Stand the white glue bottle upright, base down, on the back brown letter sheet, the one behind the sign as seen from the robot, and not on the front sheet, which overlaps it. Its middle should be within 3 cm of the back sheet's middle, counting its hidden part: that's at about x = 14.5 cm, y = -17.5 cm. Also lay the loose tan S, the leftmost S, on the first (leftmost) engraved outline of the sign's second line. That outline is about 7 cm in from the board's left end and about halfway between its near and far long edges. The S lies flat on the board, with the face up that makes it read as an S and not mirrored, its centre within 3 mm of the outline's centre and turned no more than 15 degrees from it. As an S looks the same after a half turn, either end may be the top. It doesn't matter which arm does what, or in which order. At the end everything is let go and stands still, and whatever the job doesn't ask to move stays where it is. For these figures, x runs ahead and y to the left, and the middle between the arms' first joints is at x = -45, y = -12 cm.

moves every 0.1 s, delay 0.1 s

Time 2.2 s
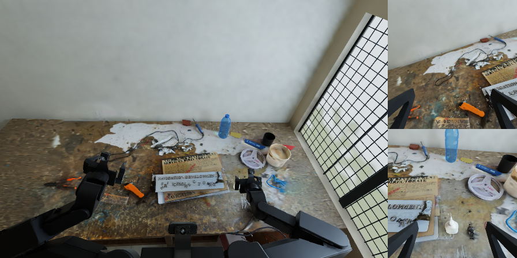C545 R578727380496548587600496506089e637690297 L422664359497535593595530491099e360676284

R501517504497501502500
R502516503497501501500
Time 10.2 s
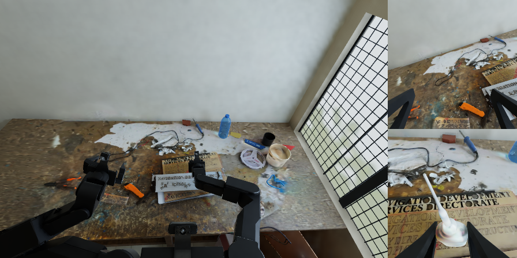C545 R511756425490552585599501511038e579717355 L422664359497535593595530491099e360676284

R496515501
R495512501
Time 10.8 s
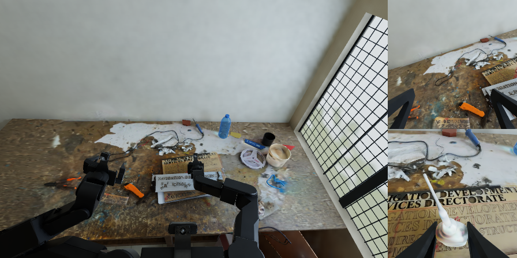C545 R510763426491553584599500511038e577720354 L422664359497535593595530491099e360676284

R498507499
R498507499
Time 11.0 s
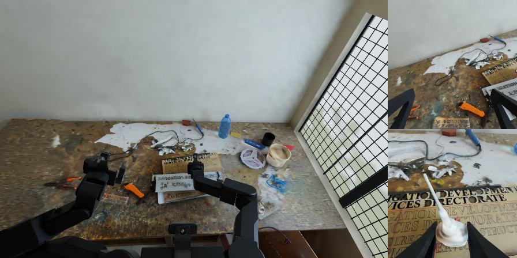C545 R510763426491553585599500511038e577721354 L422664359497535593595530491099e360676284

R498507499
R498507498
R498507498
R498507498
R498507498
R498506498
R498506498
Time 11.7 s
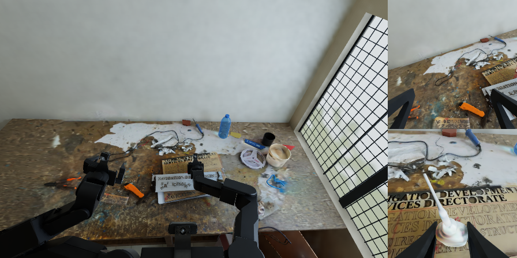C545 R510763426491552585599500511038e577721354 L422664359497535593595530491099e360676284

R498506498
R498506498
R499506498
R499506498
R499506498
R499506498
R499507498
R499506498
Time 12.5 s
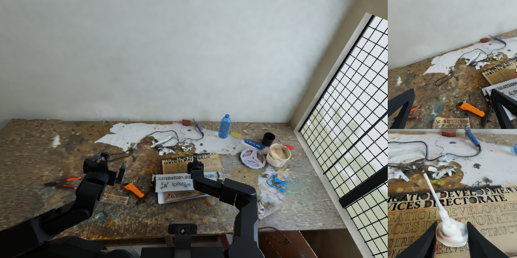C545 R510763426491552585599500510038e577721354 L422664359497535593595530491099e360676284

R499505498
R499505498
R499505498
R500505498
R500505498
R500505498
R500505498
R500505498
R500505498
R500504498
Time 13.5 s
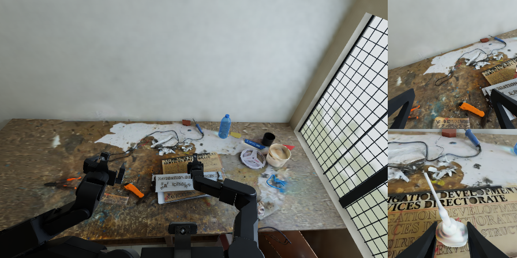C545 R510763426491552585599500510038e576721354 L422664359497535593595530491099e360676284

R500504498
R500504498
R500504498
R500504498
R500504498
R500504498
R500504498498499500532 L505514504495498499493
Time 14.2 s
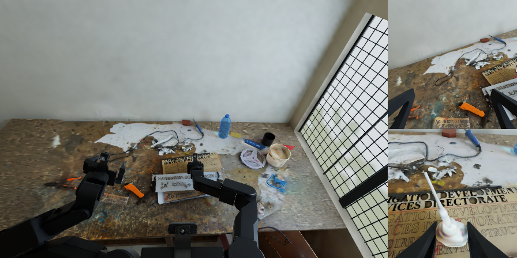C545 R510763426491552585599500510038e576722354 L422664359497535593595530491099e360676284

R500504498498499500532 L509528508489497498493
R501499500500500500521 L518535511487500499500
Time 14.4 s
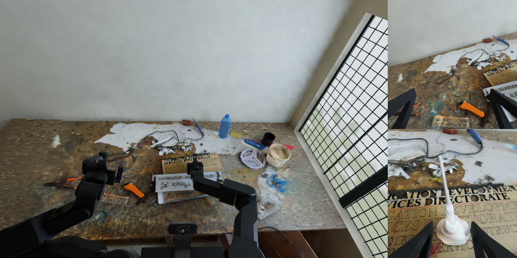C545 R509765425490554584599500511057e576722354 L421666359494538592596527495094e360676286

R502489505 L518536511487500499493
R502488506 L518537510486499499493e511482525
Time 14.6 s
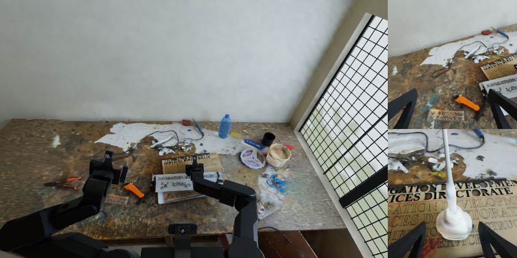C545 R509767424490555583599500512069e576723354 L423672362494546589597525494090e362674292

R501487506 L516535510487499499500e512480523
R502482499 L515530508489499500492
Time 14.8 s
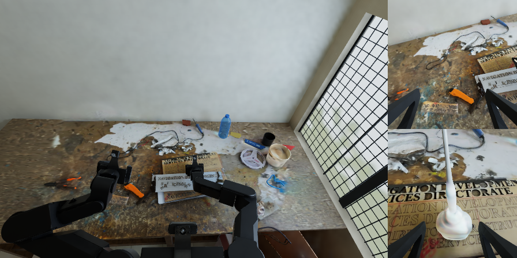C545 R509767424490555583599500512069e576723354 L426681364493555583597522493085e364672297

R503477492 L515531509489498498492
R500473489503499501500 L515534510487499499500
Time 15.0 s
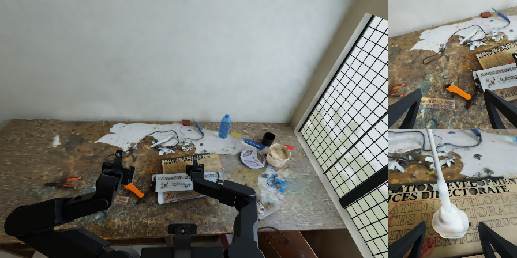C545 R510767423492556582600500510069e576723354 L428685365493560579598520494079e366670302

R502467488504499501500 L514535511487498499493e516488526
R510462490505499500500 L511534512486496498493e517487526
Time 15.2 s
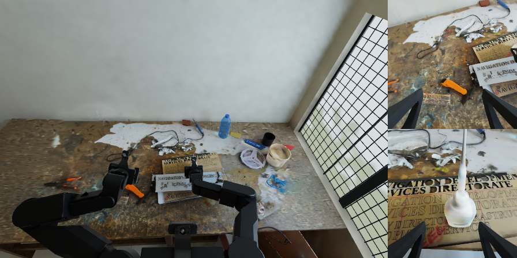C545 R508766419491557581599501511069e577723354 L432693367494568573598517493075e368668307

R511460491505499500500 L512527511489497500500
R512458490505499500500 L512526513490497498493
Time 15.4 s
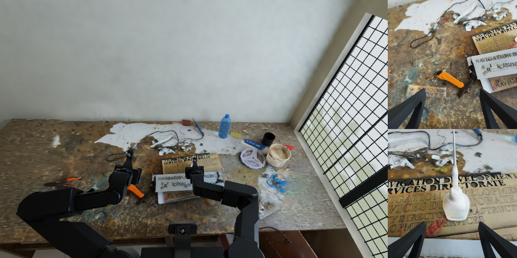C545 R510762416491557582599501510069e579721354 L434700368492575566599516494070e371666312

R512455488505498501500 L512534513487497498493
R514455489505499501500 L511536511486496498500e517500525
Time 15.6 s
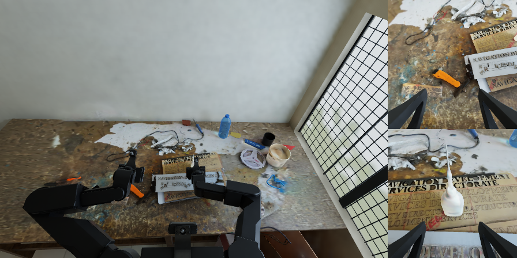C545 R512757413491557582599501511069e582718354 L436704371493579561599514494064e374667317

R515454489505499500500 L512533512487496498492e518498524
R513454487504498500500 L511528514489497499492
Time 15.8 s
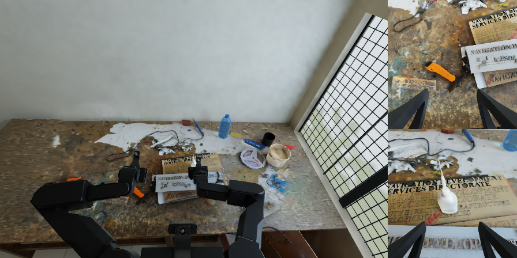C545 R514752410491557582599501510069e585714353 L438713372493586551599511496060e377668322

R513455488505499500500 L512527514489496498500
R510467495505499500500 L512533512488496498493
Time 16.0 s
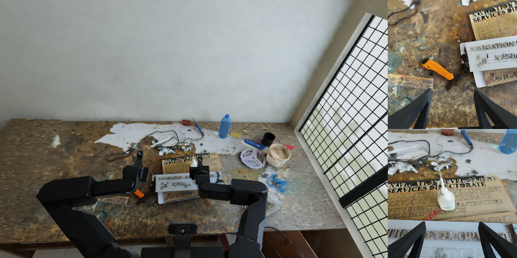C545 R517745406491557582599501510069e588709354 L440720375493590543600509498054e380669327

R503480499504498500500 L513533512488496497493
R504486502503500500500 L512532512488496497500e516508519
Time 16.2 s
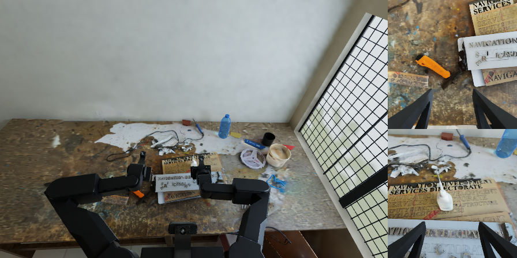C545 R517743405490556582599500512069e588707354 L442725376493593537600508499049e382672330

R505486503504500500500e505498498 L512532513488496498492e518505519
R505485503504500500500e505498498 L511527517490496500492
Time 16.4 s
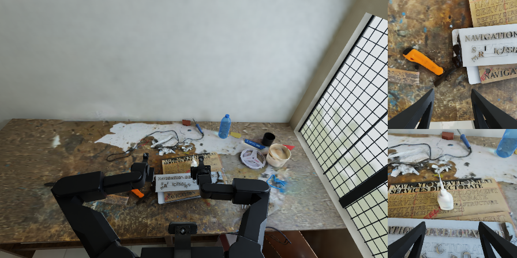C545 R517743405490556582599500512069e588707353 L445731377496596528600504500045e385674334

R505490502 L511530514489495498500
R505490502 L511535511488495497493
